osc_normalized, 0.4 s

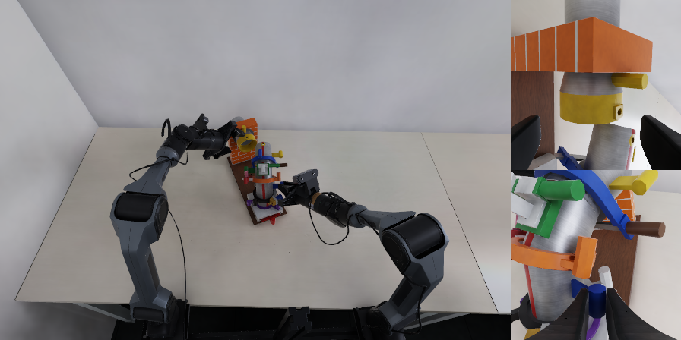R 377 -37 122, 63 64 -44, 58 -77 -27, 13. L 502 130 198, 50 -60 -63, 24 -60 76, 75. Camera -117 41 929, 57 2 -82, 3 -100 0

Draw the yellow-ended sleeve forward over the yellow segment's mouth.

[0.054, 0.005, -0.016, 0.053, 0.018, 0.217, 1.00, 0.000, 0.000, 0.000, 0.000, 0.000, 0.000, -0.53]
